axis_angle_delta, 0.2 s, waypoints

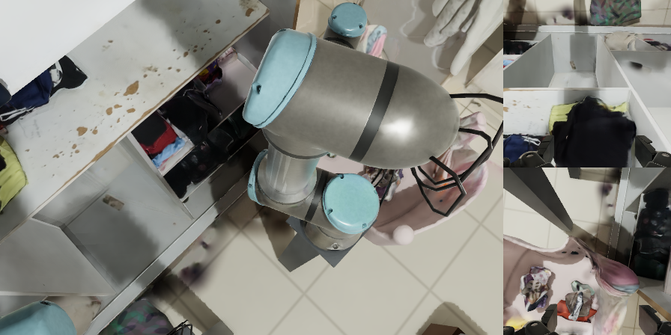R 250 -495 -95, 0 0 -100, 99 16 0, 88. L 377 320 298, 45 3 -89, -2 100 2, 88. Camera 13 18 907, 21 -21 -95, -71 -71 0

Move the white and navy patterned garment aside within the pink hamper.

right position: 1.8 -8.0 -3.5; rotation: -0.01 -0.18 -0.98 2.4
